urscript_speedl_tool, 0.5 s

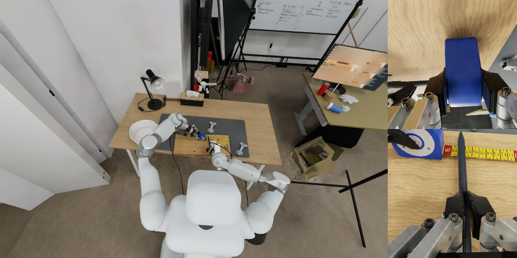R 152 1114 707, -6 67 74, 100 0 9, 8. L 84 1107 788, 71 70 0, 1 -1 100, 30. Camera 1162, 2 79 62, 100 -2 0

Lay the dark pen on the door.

speedl(in_tool([-0.025, 0.059, -0.045, 0.52, -0.04, -0.48]), a=5) # right
rq_move(255) # right
speedl(in_tool([0.000, 0.000, 0.000, 0.00, 0.00, 0.00]), a=5) # left
rq_move(255) # left
